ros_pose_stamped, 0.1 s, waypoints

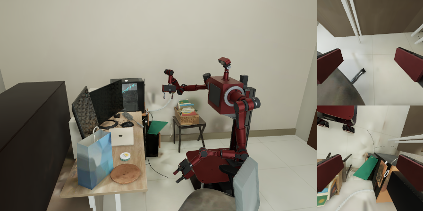R 453 -507 133, 13 11 -99, 97 18 14, 92. L 563 420 -223, 74 1 -67, 0 -100 -1, 92. Base. Camera 899 1723 866, -14 -93 -34, -99 15 0
right_pose: {position: {x: 0.4534, y: -0.5068, z: 0.1328}, orientation: {x: 0.634, y: 0.769, z: 0.082, w: 0.015}}
right_gripper: {position: 0.0920}
left_pose: {position: {x: 0.5628, y: 0.4201, z: -0.2231}, orientation: {x: -0.915, y: 0.002, z: -0.404, w: 0.006}}
left_gripper: {position: 0.0919}
base: {forward: 0.0000, left: 0.0000, turn_left: 0.000}

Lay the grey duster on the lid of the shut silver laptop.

right_pose: {position: {x: 0.4530, y: -0.5071, z: 0.1337}, orientation: {x: 0.635, y: 0.768, z: 0.082, w: 0.015}}
right_gripper: {position: 0.0918}
left_pose: {position: {x: 0.5628, y: 0.4202, z: -0.2231}, orientation: {x: -0.915, y: 0.002, z: -0.404, w: 0.006}}
base: {forward: 0.0147, left: -0.0015, turn_left: 0.000}
